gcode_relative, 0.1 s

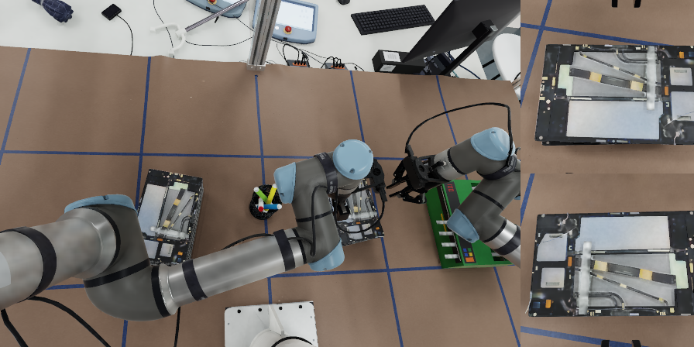R 417 -372 154, -4 25 -97, 99 14 -1, 24. L 394 -169 165, 3 -25 -97, -99 -13 1, 88. Camera 149 195 980, 36 -18 -92, -7 -98 17

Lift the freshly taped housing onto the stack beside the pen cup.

T1 G91 G1 X0.0 Y0.0 Z0.0 A0.0 B0.0 C0.0 S24.9
T2 G91 G1 X0.4 Y0.4 Z-0.1
